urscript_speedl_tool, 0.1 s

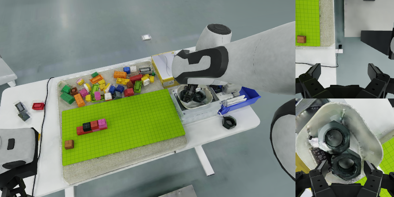R 177 661 484, -9 100 3, -37 0 -93, 65. L -292 505 100, 1 100 -3, 29 -3 -96, 85. Camera 809, 0 82 57, 100 0 0

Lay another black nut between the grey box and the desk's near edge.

speedl(in_tool([0.003, 0.003, 0.011, 0.00, 0.00, 0.00]), a=5) # right
rq_move(59) # right
speedl(in_tool([0.000, 0.000, 0.000, 0.00, 0.00, 0.00]), a=5) # left
rq_move(0) # left
